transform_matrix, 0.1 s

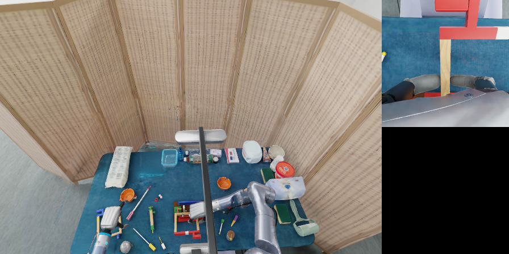R 270 -27 75, -45 -1 -89, -3 100 0, 12, tips -9 102 111, -23 122 132, -28 81 85, -45 83 78, -63 85 73. L 296 350 190, 37 -54 -75, 92 8 39, 103, tips 0 66 144, 9 159 146, 16 84 79, 34 90 74, 51 88 66. Camera -97 30 1247, 69 -3 -72, -4 -100 0
right matrix: -0.894 -0.026 -0.447 0.270 -0.023 1.000 -0.012 -0.027 0.447 0.000 -0.895 0.075; gripper: 0.012; thumb: -0.009 0.102 0.111; index: -0.023 0.122 0.132; middle: -0.028 0.081 0.085; ring: -0.045 0.083 0.078; little: -0.063 0.085 0.073
left matrix: 0.151 0.916 0.372 0.296 0.835 0.083 -0.544 0.350 -0.529 0.393 -0.752 0.190; gripper: 0.103; thumb: 0.000 0.066 0.144; index: 0.009 0.159 0.146; middle: 0.016 0.084 0.079; ring: 0.034 0.090 0.074; little: 0.051 0.088 0.066

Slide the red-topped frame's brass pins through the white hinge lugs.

right matrix: -0.894 -0.016 -0.447 0.269 -0.017 1.000 -0.001 -0.031 0.447 0.007 -0.894 0.076; gripper: 0.000; thumb: -0.009 0.102 0.112
